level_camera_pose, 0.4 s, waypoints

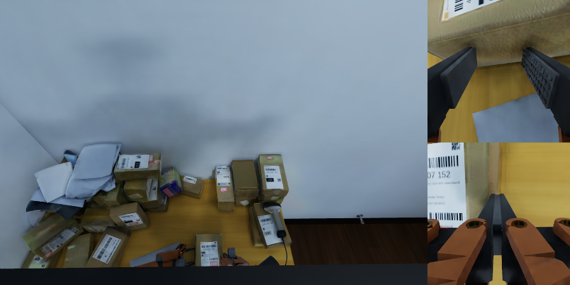R 52 993 219, -20 89 41, 98 18 10, 0. L -91 1004 222, 56 75 35, 2 41 -91, 47. Base. Camera 1065, 0 75 66, 100 0 0
R513748305480589541598518510000 L477751306556575535502541409047 B500500500

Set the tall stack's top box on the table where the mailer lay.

R513747305480589542598518510000 L477750306556574536502542409048
